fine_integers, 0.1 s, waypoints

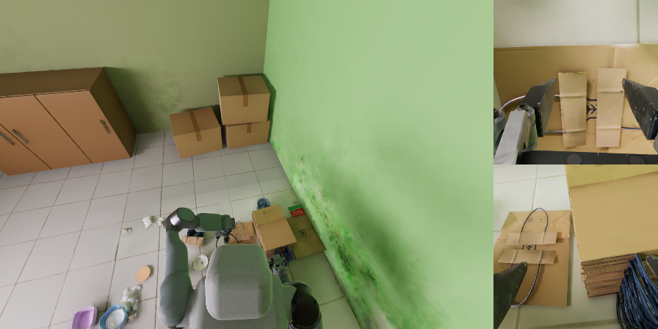R 305 -200 249, 81 13 -57, 15 -99 -2, 101. L 455 89 120, 3 2 -100, 100 3 3, 59. Camera -73 -1 1545, 66 -4 -75, -4 -100 3
30496,-19965,24875,-27033,-1864,-14069,10140,45469,8879,11986,21793,22533,488,5918

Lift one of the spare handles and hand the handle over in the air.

30496,-19965,24875,-27033,-1864,-14069,10140,45635,12147,13191,22248,22432,1426,5980
